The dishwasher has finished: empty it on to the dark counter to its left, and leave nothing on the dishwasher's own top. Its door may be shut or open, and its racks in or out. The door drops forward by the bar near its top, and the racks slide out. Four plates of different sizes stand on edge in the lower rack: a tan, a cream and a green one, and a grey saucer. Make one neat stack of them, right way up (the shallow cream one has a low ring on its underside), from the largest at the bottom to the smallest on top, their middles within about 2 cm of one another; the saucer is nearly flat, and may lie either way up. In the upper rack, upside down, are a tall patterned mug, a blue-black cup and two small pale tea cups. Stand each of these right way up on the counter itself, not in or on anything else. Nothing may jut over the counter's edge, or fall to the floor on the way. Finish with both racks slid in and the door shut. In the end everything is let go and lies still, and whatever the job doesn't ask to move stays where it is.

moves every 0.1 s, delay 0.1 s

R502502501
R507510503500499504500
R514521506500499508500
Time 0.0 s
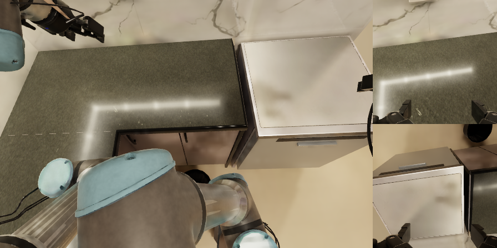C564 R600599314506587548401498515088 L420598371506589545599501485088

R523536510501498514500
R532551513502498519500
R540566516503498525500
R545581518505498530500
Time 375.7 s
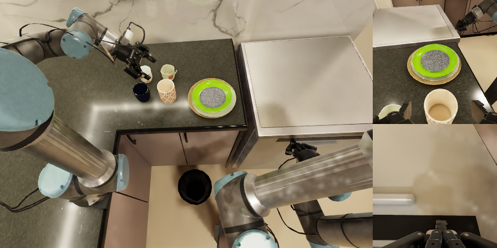C564 R605719330500565576400500500000 L455656389569571487482500402088

R500500502
hold
hold
R500497497500500500540
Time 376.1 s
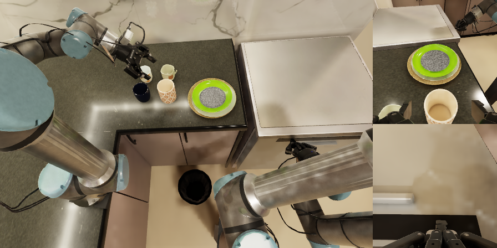C564 R605719330500565576400500500000 L455656389569571487482500402088

R500493492500500500540
R500490488500500500540
R500486484501500500540
R501484482501500500540
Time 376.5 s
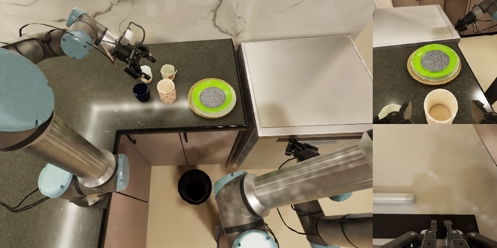C564 R605718329500565576400500500022 L455656389569571487482500402088

R501483481501500500540
R501483481500500500540
R501486485500500500540
R500486485500500500535
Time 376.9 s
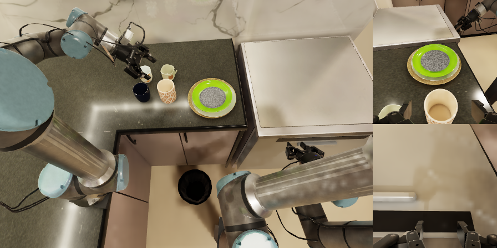C564 R605714324499564577400500500067 L455656389569571487482500402088

R500486484500500500521
R500485483500500500508
R501484482500500500507
R501483481
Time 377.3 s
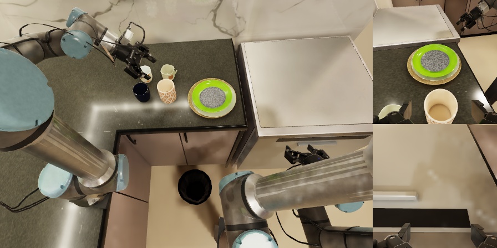C564 R605711321499564576400499500088 L455656389569571487482500402088

R501483481
R500485483
R500489488
R500493492
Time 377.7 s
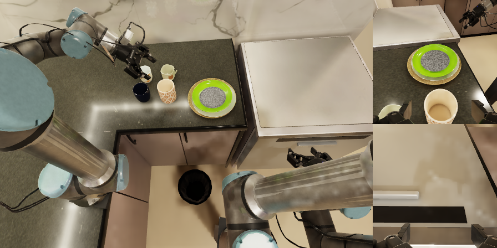C564 R605707316499565576400499499088 L455656389569571487482500402088

R500496495
R500497497
R500498499
hold
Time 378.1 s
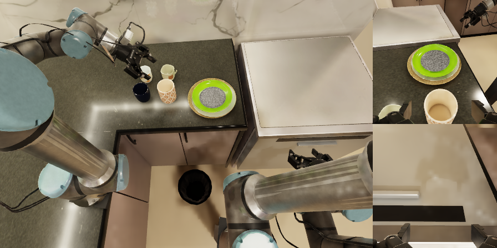C564 R605707315499565576400499499088 L455656389569571487482500402088

hold
hold
hold
hold
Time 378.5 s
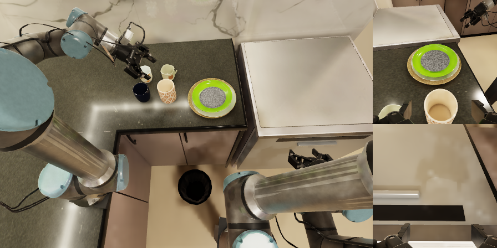C564 R605706315499564576400500500088 L455656389569571487482500402088

hold
hold
hold
hold
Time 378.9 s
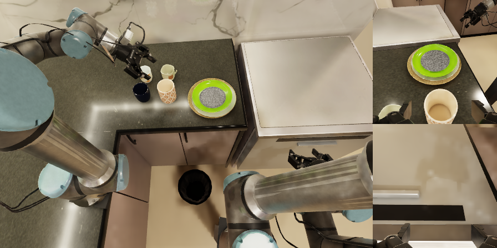C564 R605706315499564577400500500088 L455656389569571487482500402088

hold
hold
hold
hold
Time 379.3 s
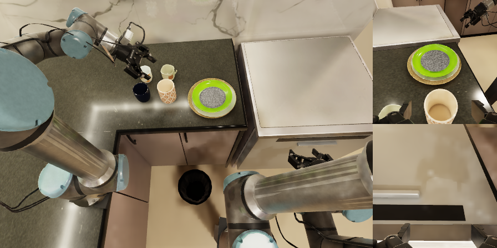C564 R605706315499564577400500500088 L455656389569571487482500402088

hold
hold
hold
hold
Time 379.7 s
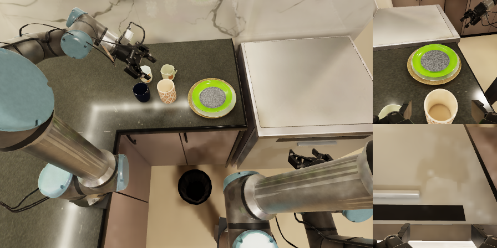C564 R605706315499564577400500500088 L455656389569571487482500402088

done
